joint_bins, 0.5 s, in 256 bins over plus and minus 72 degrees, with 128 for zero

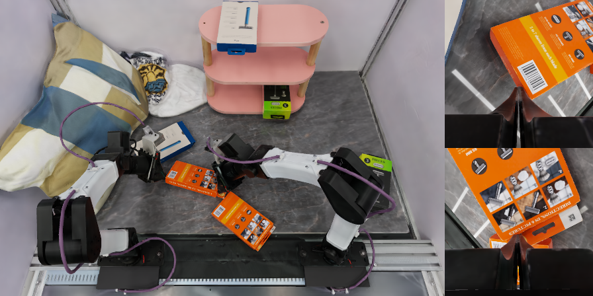R joints 51 100 60 -18 -16 16, 195 34 61, 9 59 -80, 66 -64 -39, 0. L joints 3 74 37 -29 39 23, 241 219 69, 35 -62 -70, -56 -74 37, 0. Camera -175 -3 944, 51 3 -86, 0 -100 -3

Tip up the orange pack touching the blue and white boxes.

100 148 146 95 82 119 0 121 167 171 93 133 97 0
